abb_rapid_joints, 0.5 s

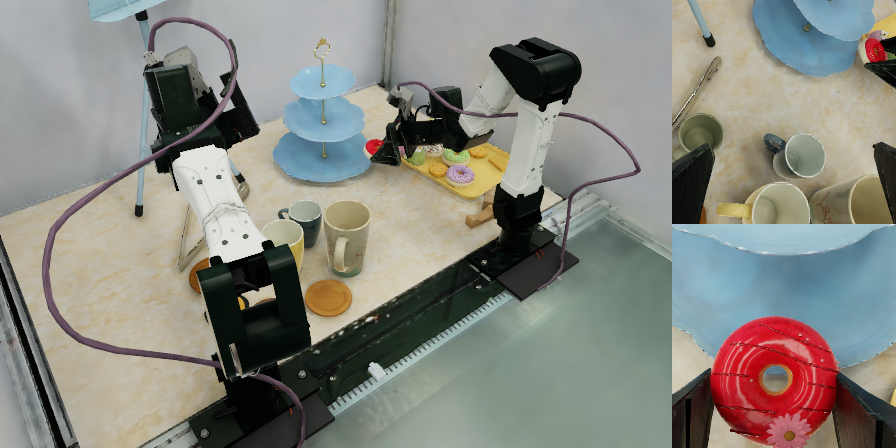R joints -7 91 26 44 -36 -13, 382 -257 73, 82 49 -30, 51 -86 -1, 62. L joints -12 57 63 -25 28 -16, 295 160 320, 73 -62 -29, -50 -77 40, 89. Camera -439 467 797, 61 -44 -66, -59 -81 0
T_ROB_R: MoveAbsJ [-6.9,90.8,25.9,43.8,-35.9,-13.1], vmax, fine, tool0;
T_ROB_R: g_MoveTo 62.1;
T_ROB_L: MoveAbsJ [-11.7,56.7,63.1,-25.5,27.5,-15.9], vmax, fine, tool0;
T_ROB_L: g_MoveTo 89.4;

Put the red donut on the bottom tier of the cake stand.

T_ROB_R: MoveAbsJ [0.2,103.7,34.2,53.0,-26.2,-9.1], vmax, fine, tool0;
T_ROB_R: g_MoveTo 55.6;
